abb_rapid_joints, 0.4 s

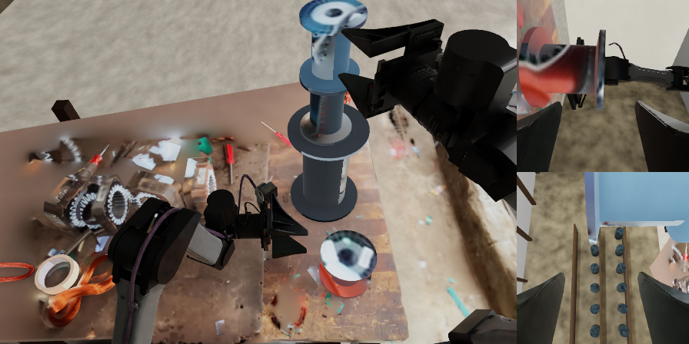R joints 26 66 83 -17 13 90, 343 -148 495, 98 22 -1, -1 -1 -100, 72. L joints -31 133 58 70 68 -88, 276 -55 91, -16 -99 -3, 4 -4 100, 72. Camera -118 25 823, 64 -1 -77, -14 -99 -10
T_ROB_R: MoveAbsJ [25.6,66.3,82.6,-17.1,12.7,90.1], vmax, fine, tool0;
T_ROB_R: g_MoveTo 71.7;
T_ROB_L: MoveAbsJ [-31.2,133.1,58.0,70.2,68.2,-87.9], vmax, fine, tool0;
T_ROB_L: g_MoveTo 71.6;

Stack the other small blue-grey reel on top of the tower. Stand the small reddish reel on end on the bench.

T_ROB_R: MoveAbsJ [26.1,65.8,82.8,-17.6,13.9,90.0], vmax, fine, tool0;
T_ROB_R: g_MoveTo 72.5;
T_ROB_L: MoveAbsJ [-30.3,130.6,58.3,70.3,68.6,-88.0], vmax, fine, tool0;
T_ROB_L: g_MoveTo 72.1;
